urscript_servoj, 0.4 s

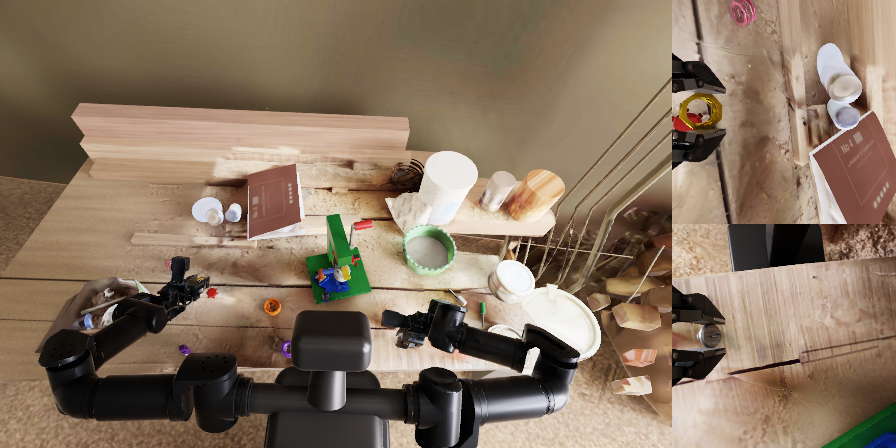R joints 139 -102 -106 -142 -27 58 30, 253 -238 49, 2 26 -97, 99 -14 -1, 26. L joints -51 95 -87 -108 87 9 7, 421 474 93, 70 -10 -71, -13 -99 0, 38. Camera -110 -7 1276, 56 0 -83, 4 -100 2
servoj([2.4272, -1.7844, -1.8449, -2.4833, -0.4782, 1.0189, 0.5303]) # right
rq_move(194) # right
servoj([-0.8940, 1.6635, -1.5208, -1.8859, 1.5146, 0.1552, 0.1148]) # left
rq_move(164) # left

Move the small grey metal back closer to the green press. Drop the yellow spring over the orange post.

servoj([2.2967, -1.9699, -1.7407, -2.4840, -0.5088, 1.1546, 0.4967]) # right
rq_move(227) # right
servoj([-0.9182, 1.6349, -1.4803, -1.9367, 1.4273, 0.2266, 0.0562]) # left
rq_move(198) # left
